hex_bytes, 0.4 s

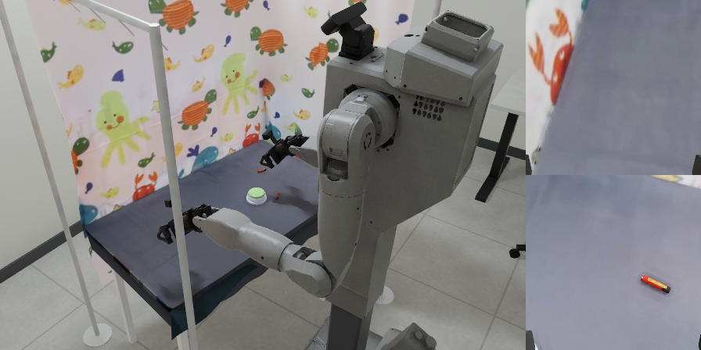R 23 1143 1812, -56 63 54, 58 -16 80, 90. L -332 1144 1322, -69 62 38, 58 15 80, 89. Base. Camera 1309, 0 56 83, 100 0 0

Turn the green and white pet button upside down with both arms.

80080080080080080001C8008008008008008000238F1873800
